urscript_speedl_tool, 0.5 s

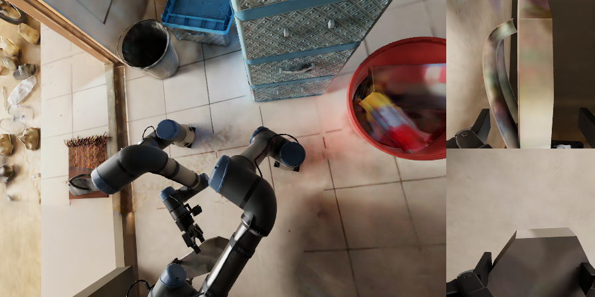R -371 876 -451, 0 100 1, -57 0 82, 80. L -297 873 -356, 61 1 -79, 2 -100 0, 88. Camera 1123, -22 97 11, 97 23 0

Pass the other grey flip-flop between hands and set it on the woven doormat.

speedl(in_tool([0.000, 0.000, 0.000, 0.00, 0.00, 0.00]), a=5) # right
rq_move(124) # right
speedl(in_tool([-0.001, 0.000, -0.005, 0.00, 0.00, 0.00]), a=5) # left
rq_move(118) # left
